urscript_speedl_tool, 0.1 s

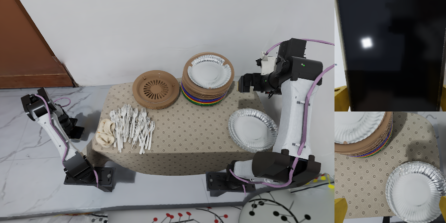R 342 534 442, 0 87 50, 100 1 -2, 94. L -604 1068 508, -20 98 6, 14 -3 99, 86. Camera 1167, 1 85 53, 100 -1 0

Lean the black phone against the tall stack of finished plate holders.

speedl(in_tool([0.000, 0.000, 0.000, 0.00, 0.00, 0.00]), a=5) # right
rq_move(0) # right
speedl(in_tool([0.018, 0.002, -0.128, -0.15, -0.04, 0.01]), a=5) # left
rq_move(76) # left
